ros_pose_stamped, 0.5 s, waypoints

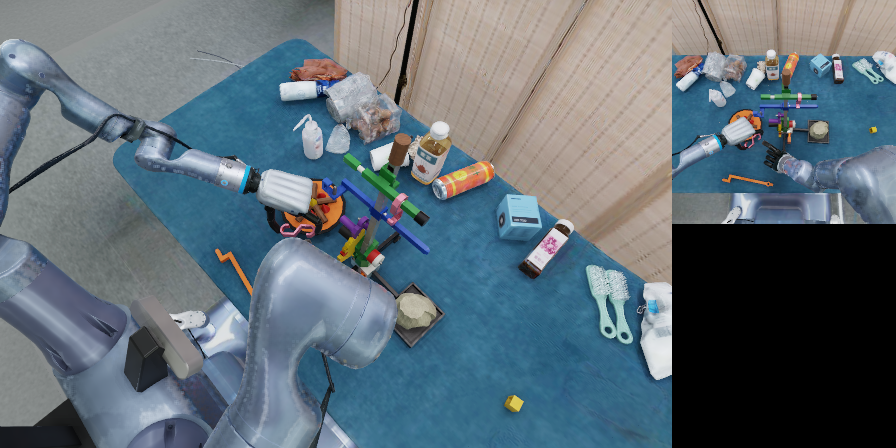R 366 59 112, 76 65 -11, 0 -17 -99, 32, tips -8 95 118, -22 123 143, -24 79 88, -41 80 80, -57 82 66. L 376 113 103, -21 -35 -92, 65 -75 14, 77, tips 4 84 137, 18 147 151, 19 78 80, 37 82 73, 54 83 64. Camera 181 -221 850, 32 34 -89, 73 -68 0
right_pose: {position: {x: 0.3659, y: 0.0586, z: 0.1116}, orientation: {x: -0.696, y: 0.266, z: -0.318, w: 0.587}}
right_gripper: {position: 0.0317}
right_thumb: {thumb_x: -0.0083, thumb_y: 0.0946, thumb_z: 0.1181}
right_index: {index_x: -0.0216, index_y: 0.1228, index_z: 0.1433}
right_middle: {middle_x: -0.0236, middle_y: 0.0787, middle_z: 0.0881}
right_ring: {ring_x: -0.0413, ring_y: 0.0804, ring_z: 0.0796}
right_little: {little_x: -0.0567, little_y: 0.0825, little_z: 0.0656}
left_pose: {position: {x: 0.3762, y: 0.1129, z: 0.1035}, orientation: {x: 0.922, y: 0.329, z: -0.159, w: 0.131}}
left_gripper: {position: 0.0765}
left_thumb: {thumb_x: 0.0039, thumb_y: 0.0838, thumb_z: 0.1371}
left_index: {index_x: 0.0185, index_y: 0.1468, index_z: 0.1509}
left_middle: {middle_x: 0.0189, middle_y: 0.0778, middle_z: 0.0802}
left_ring: {ring_x: 0.0368, ring_y: 0.0815, ring_z: 0.0734}
left_little: {little_x: 0.0542, little_y: 0.0826, little_z: 0.0644}

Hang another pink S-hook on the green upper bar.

right_pose: {position: {x: 0.3688, y: 0.0667, z: 0.1044}, orientation: {x: -0.699, y: 0.267, z: -0.317, w: 0.583}}
right_gripper: {position: 0.0285}
right_ring: {ring_x: -0.0412, ring_y: 0.0804, ring_z: 0.0794}
left_pose: {position: {x: 0.3763, y: 0.1130, z: 0.1035}, orientation: {x: 0.922, y: 0.329, z: -0.159, w: 0.130}}
left_gripper: {position: 0.0323}
left_thumb: {thumb_x: 0.0039, thumb_y: 0.0836, thumb_z: 0.1373}
